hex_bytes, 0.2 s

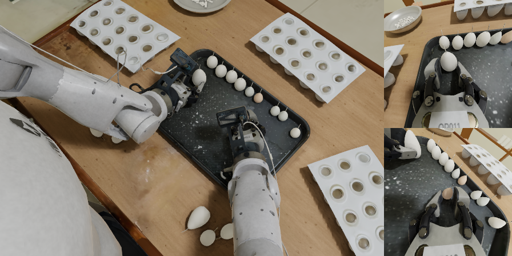R 137 835 474, 1 28 96, 95 -31 8, 23. L 14 832 592, 61 35 71, 73 10 -68, 37. Camera 859, 0 88 47, 100 0 0

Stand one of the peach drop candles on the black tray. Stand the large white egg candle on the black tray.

8118028077FD80B804DA080B8097FD800800800BCE
